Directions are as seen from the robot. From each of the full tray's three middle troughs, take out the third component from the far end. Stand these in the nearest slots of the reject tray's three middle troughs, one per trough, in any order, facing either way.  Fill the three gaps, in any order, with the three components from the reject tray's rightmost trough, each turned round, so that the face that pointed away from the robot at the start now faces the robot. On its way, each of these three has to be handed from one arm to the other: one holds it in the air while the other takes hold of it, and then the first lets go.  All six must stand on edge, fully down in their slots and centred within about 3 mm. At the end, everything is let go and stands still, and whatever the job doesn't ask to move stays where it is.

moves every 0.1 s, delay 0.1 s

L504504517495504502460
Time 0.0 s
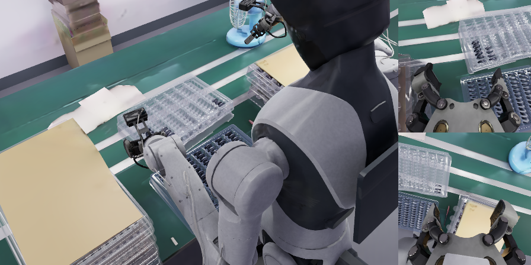C547 R550685551455582536559496581121e638663488 L452715442462559572587496549121e516709340

L509507534491508504460
R493505493498492497460 L514508552487513507460
R485509486496484494460e489487507 L516510558483516508460
R478513481492477492460e479483511 L517510561480518508460
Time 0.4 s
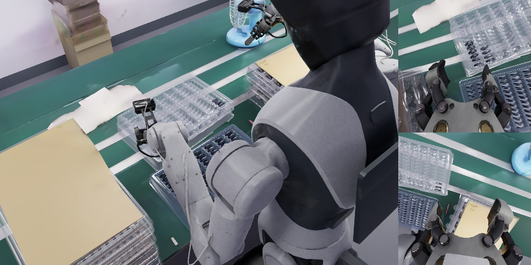C547 R549686549455584530552497585099e636663489 L456720456467568566593509537071e509708350

R479513482491473490460 L517509561478518509460
R477515482493474491460 L518509555476517509464
R474517480495475493460 L519508549475517508477
R477519480498477492465 L518508536473516508490
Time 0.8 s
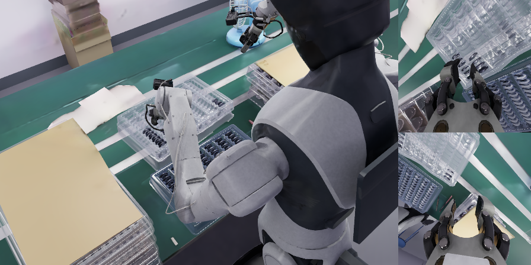C547 R539694539461592501511503599033e624657493 L464727480473586543596529501014e495696378

R479519483501480492479 L517506525472515508500
R480522482501480493492 L516505510471513507500
R481524482500480494500 L498507491465512512500e459398551
R482526483500479493500 L489505471462509514500e489400552
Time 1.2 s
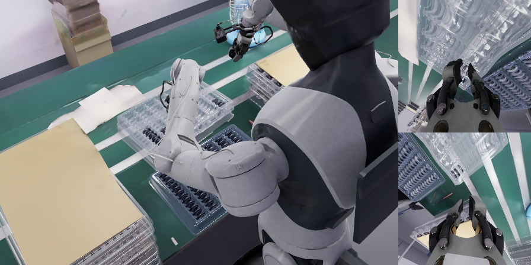C547 R531704532471595492481503598013e614654494 L477732486477596516592527470012e485674398

R482526483501479493500e470493499 L487498461462507515500e518413549
R483528484502481493500 L494498451464510512500e526430538
R485529486504482493500 L501499445466513510500e530447529
R486532486505484494500 L514507447478516501500e504460509
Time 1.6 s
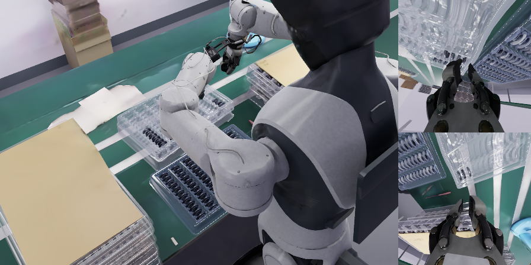C547 R525715526484598489455503589013e603653493 L482735470469592478584515447012e484650409

R486535484506486494500e480501495 L526516452490518493500e481473492
R489537485507487493500e481499495 L534522463503517484500
R492535490509487492500 L540525473512515477500
R493531492506489494500 L536521481515512477500
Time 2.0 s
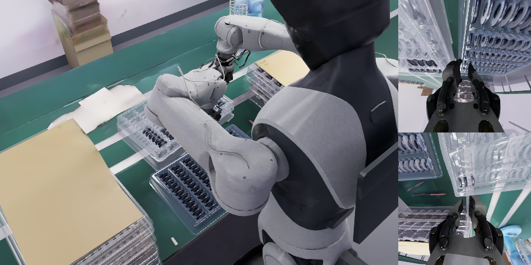C547 R520729521494600498438498579013e594653491 L495743455483598486569501428012e477641405

R494529490502489494500e471471493 L531518485515509480500
R501513501503494495500e479474495 L518509491509505489500
R503500509505497496500 L506503494502501496500
R501498504
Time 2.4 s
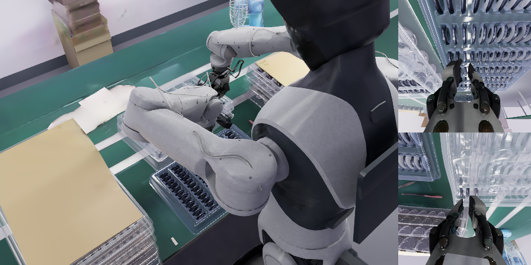C547 R519736519499600499432500573013e588648489 L503748451500600500563500422012e467641397

hold
hold
Le505488506
Le512476513
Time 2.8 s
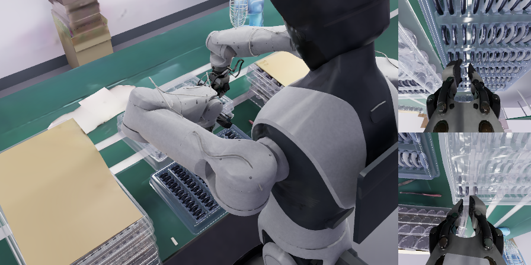C547 R519736519500600500431500573013e587648489 L504748451501600500564499423012e468640397

L497499500
L497499500
hold
hold
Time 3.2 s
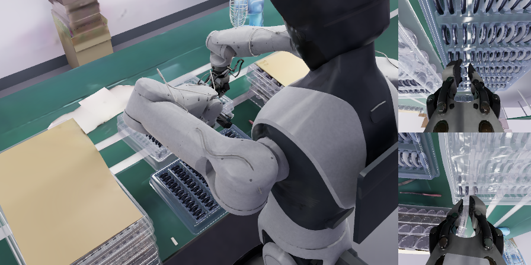C547 R519736519500600500431500573013e587648489 L503748451500600500563500423012e470636399

hold
hold
hold
hold
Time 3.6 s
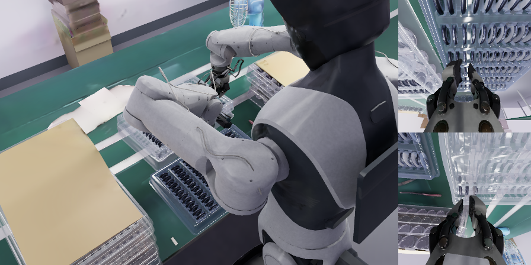C547 R519736519500600500431500573013e587648489 L503748451501600500563500423012e470635399

hold
hold
R501507502 L501506501
R502514504 L502512501
R502518503 L501516500
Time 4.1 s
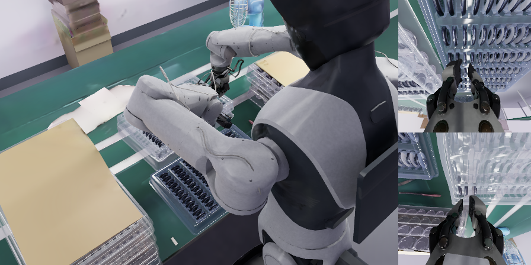C547 R519738520499600500431499573013e587648488 L504750452501600500563500423012e471636400

R502517501 L500515499
R501514499 L500513500
R501513498 L500511500
R500510499 L500508500
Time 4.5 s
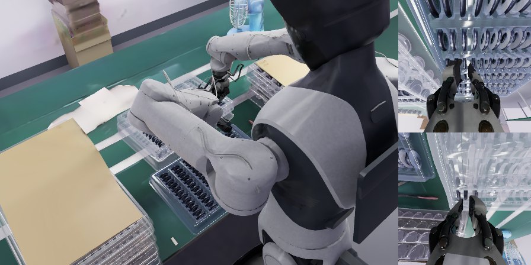C547 R519743520500600500431500573013e585650487 L504754452501600500563500423012e472639401

R500508499 L499506499
R500505499e496497499 L499503500
R501503498e497495499
R501500501500500500488 L500501500500500500488
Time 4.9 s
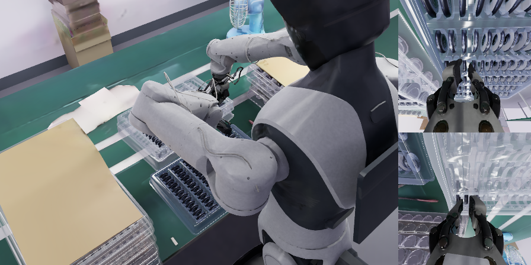C547 R519746520499600499431500573013e584651487 L504756452501600500564500423012e472641401

R501500501500500500488 L500501500500500500488
R501500501500500500493 L500501500500500500492
R501500500500500500493 L500501500500500500492
R500490501500500500493 L500492500500500500492
R499481501 L500484500
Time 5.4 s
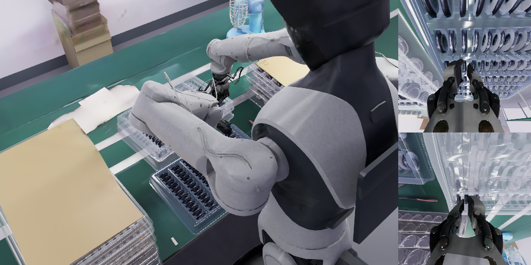C547 R519745520500600499431500573008e584648487 L504756451500600500563500423008e472639401

R499468502 L500474501
R499461501 L499469501
R504453499499505503493e518463508 L498463502
R509450497499510505493 L497459503
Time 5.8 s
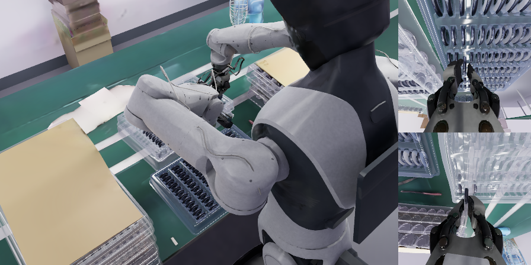C547 R519730518498600498434500575008e589640489 L504744451501600499563499423008e470633399

R519453496492515506493 L486461512501499501492
R523457491484519508493 L476464520501498501492
R526461493479522508493 L463474529502496501492
R525461492476521508493 L456482535503495502492
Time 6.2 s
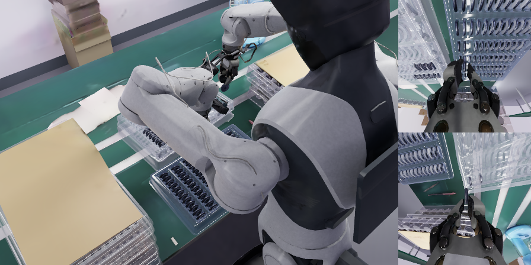C547 R526715515488598483451509587008e601630492 L498732456500600500564500423008e469626397

R524465493476520507493e540502505 L458488531502494502492
R522468493477518507493e538505504 L465491527501495501492
R512482496487511505493 L482496515
R505496501497503501493 L494499506
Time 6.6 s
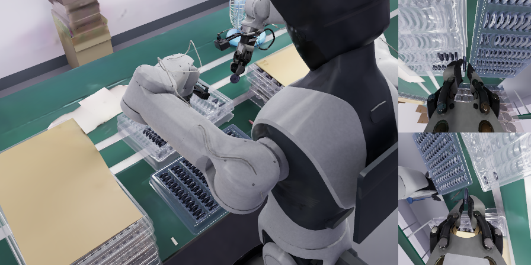C547 R534701511471586458473535590008e615629494 L483727468498600502569503428008e470627398

hold
hold
hold
hold
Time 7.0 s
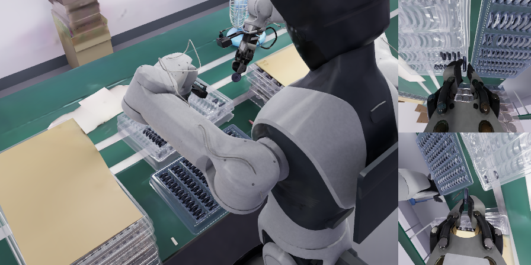C547 R535701511470585457473536589008e616629494 L482727469498600502569503428008e471628400

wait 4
L501501506
L503503513
L505506520499500499492
L505509522498500498492
L503514518
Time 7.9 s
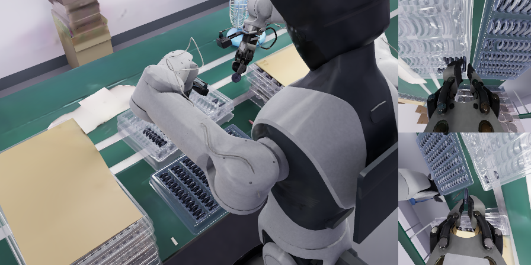C547 R535701511470585457473536589008e616629494 L483728474499600501569501427008e475631403

L502517513
L501518506
L500518501
L499517499
